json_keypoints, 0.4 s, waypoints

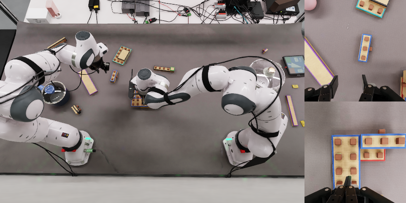R 276 97 78, -1 6 -100, 100 0 -1, 0. L 438 376 171, 0 1 -100, -2 -100 -1, 49. Camera -154 26 1214, 34 1 -94, 1 -100 -1
{"right": {"points": [276.9, 90.0, 198.0, 265.7, 97.3, 78.3, 286.0, 97.3, 78.1]}, "left": {"points": [438.5, 375.5, 291.3, 437.7, 342.0, 171.1, 438.9, 410.6, 171.5]}}

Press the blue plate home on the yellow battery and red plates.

{"right": {"points": [273.5, 146.0, 195.7, 263.7, 149.3, 75.7, 283.7, 149.1, 75.7]}, "left": {"points": [438.5, 375.5, 291.3, 437.5, 342.2, 171.0, 438.8, 410.4, 171.5]}}
